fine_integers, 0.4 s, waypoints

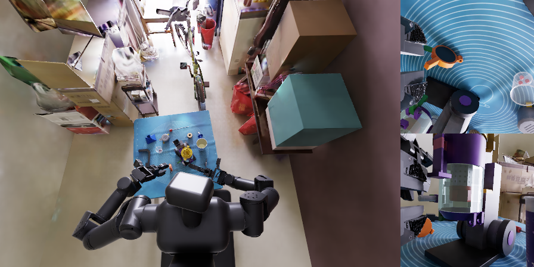R 286 45 110, 39 92 -2, 6 -5 -100, 22. L 265 223 113, 27 -45 -85, 74 -47 48, 22. Camera 74 -34 1341, 35 0 -94, -2 -100 -1
28593,4464,10991,-15842,2541,-3688,2223,26485,22259,11337,23106,11688,474,2249

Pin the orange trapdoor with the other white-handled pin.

28597,4462,10992,-15842,2541,-3689,2412,26703,21288,11600,20863,17359,-352,2330
